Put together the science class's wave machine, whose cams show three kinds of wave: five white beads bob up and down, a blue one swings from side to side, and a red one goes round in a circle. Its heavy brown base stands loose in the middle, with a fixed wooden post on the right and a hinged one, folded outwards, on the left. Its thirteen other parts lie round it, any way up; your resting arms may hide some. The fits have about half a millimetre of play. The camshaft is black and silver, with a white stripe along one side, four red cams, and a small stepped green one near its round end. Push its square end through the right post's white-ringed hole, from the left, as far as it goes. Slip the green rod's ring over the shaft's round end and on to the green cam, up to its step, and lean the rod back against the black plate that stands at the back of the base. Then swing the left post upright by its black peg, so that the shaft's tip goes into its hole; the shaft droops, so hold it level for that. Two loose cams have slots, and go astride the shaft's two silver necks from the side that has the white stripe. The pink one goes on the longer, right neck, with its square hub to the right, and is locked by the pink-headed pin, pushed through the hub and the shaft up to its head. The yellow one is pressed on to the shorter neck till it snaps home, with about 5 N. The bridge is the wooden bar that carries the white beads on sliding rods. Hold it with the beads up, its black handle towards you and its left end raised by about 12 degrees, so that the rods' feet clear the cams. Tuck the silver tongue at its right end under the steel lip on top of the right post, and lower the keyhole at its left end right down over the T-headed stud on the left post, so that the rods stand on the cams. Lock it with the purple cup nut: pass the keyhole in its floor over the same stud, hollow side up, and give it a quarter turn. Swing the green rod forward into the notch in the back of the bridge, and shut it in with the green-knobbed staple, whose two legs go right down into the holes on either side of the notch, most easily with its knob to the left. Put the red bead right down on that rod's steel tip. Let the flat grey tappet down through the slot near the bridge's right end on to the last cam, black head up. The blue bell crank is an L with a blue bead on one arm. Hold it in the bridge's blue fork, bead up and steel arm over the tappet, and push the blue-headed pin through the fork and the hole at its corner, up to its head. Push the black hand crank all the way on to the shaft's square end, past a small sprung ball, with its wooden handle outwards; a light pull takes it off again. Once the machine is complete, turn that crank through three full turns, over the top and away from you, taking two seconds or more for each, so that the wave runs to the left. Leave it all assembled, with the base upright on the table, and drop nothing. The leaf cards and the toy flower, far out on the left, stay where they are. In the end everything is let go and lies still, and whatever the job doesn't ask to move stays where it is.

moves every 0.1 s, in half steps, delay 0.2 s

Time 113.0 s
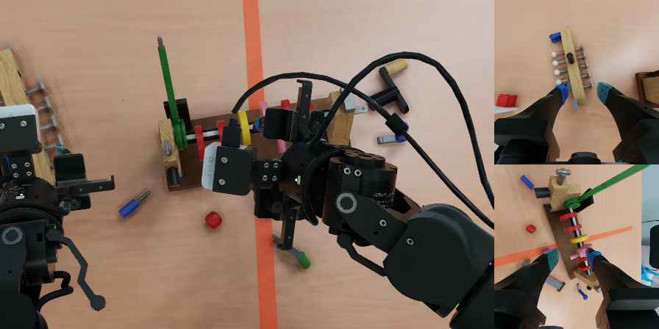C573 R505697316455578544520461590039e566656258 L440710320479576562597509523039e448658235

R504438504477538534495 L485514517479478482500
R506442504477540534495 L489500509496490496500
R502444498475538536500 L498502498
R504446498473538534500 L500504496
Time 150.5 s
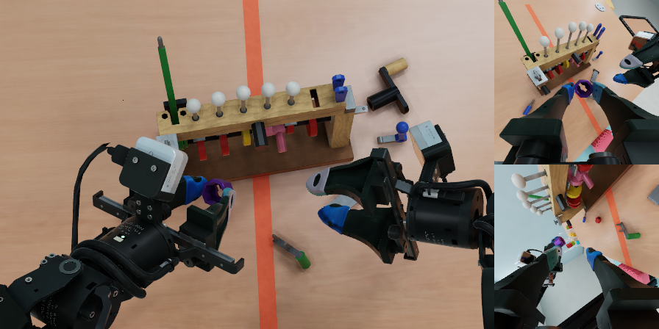C573 R519691301415544528535588468043e557660236 L492689306547563562587479455026e425638246

R540496507552496474505 L447492562480516549490
R538496507554496476505 L456514555471520540490
R538496507554496476500e498494474 L476524528480512523490
R538498505552496474500e500492476 L489522509491504509490
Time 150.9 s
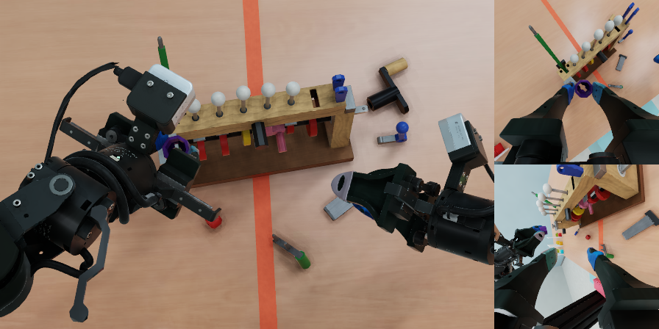C573 R526690303422544544551586504048e559659230 L481688316529585545583502444025e425635256

R537496509552498476500 L500516494494502504490
R536496505552496476500 L502506498
R538496505552496476506
R538498505550496478506e599454489
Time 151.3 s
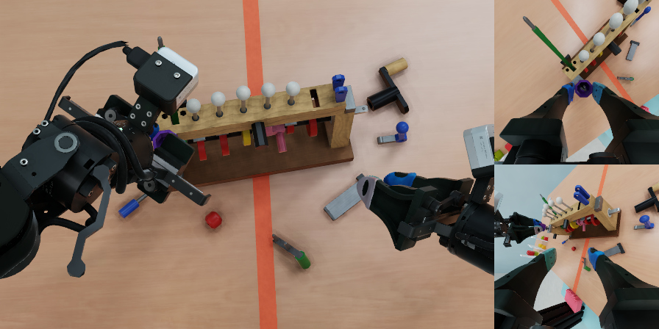C573 R534690305428538558565567537048e563656226 L480691317526588541582502443025e427636260

R532504496546492473505
R529508494546492473500 Le502508494
R528504496548492477500e533482510 Le502508494
R534502500548494477500
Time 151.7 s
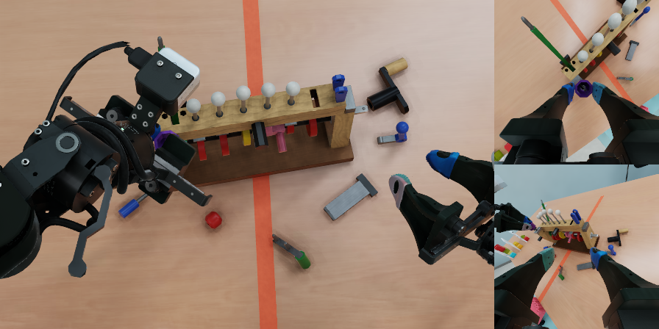C573 R542689308434525570574535557055e574651225 L480691317525588541582503443025e427636260

R538502505548496475505
R537498511550496476505
R524500508529498484500e520492526
R510504505506500496500e517492513
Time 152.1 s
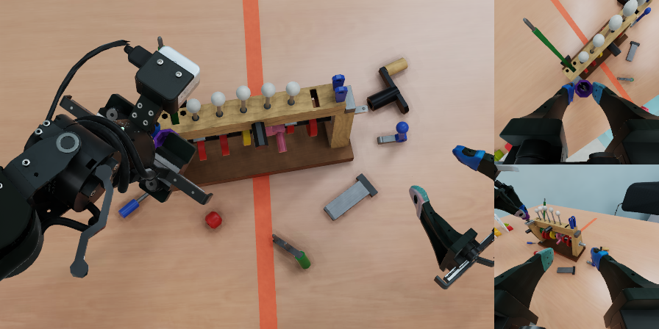C573 R549689308433510574574499567059e578649228 L480691317526588541582503443025e428636260

hold
hold
hold
hold
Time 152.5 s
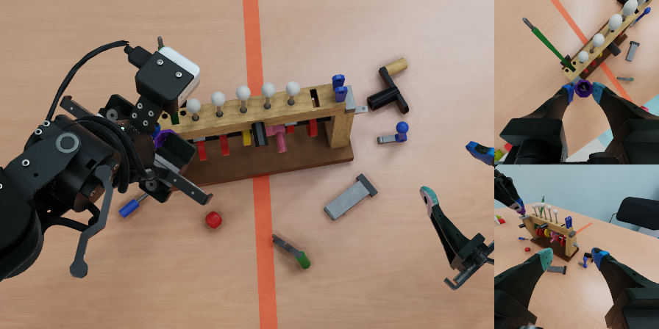C573 R551690309434510574574496567059e580649230 L480691317526588541582503443025e428637260

hold
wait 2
L496502504502498496490
L494504506502498494490
L494504504
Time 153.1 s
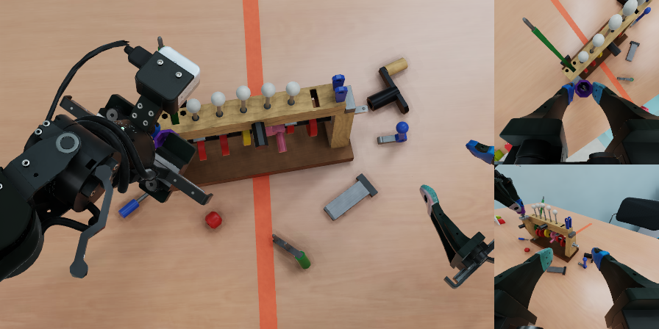C573 R551690309434509574574495567059e579649230 L480691317526587541582502443025e428637260

L494502502
hold
hold
hold
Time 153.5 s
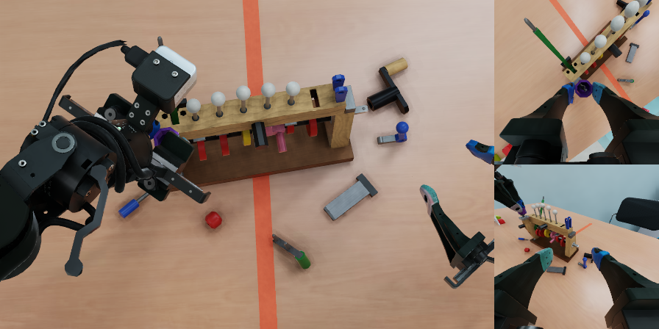C573 R551690309434509574574495567059e579649230 L480692318527587542582502443025e428637259

L498500500498498498490
L498498500
L496498500
hold
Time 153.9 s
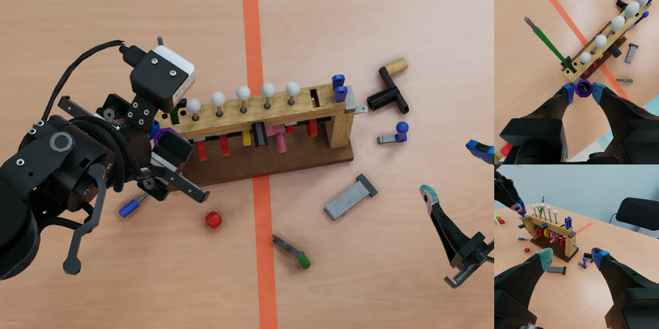C573 R551690309434509574574495567059e579649230 L480692318528587542583500444025e427637259

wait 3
L506500498
L508498499500502502490
L508498499
L506498500
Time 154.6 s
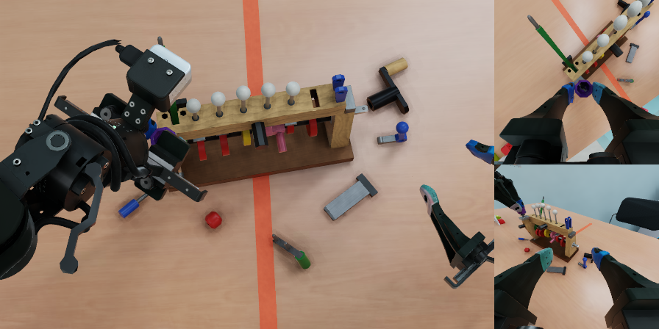C573 R551690309434509574574495567059e579649230 L479692318528587541583500444025e427637259

hold
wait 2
L500504500
L500510500502498500490
L498510498
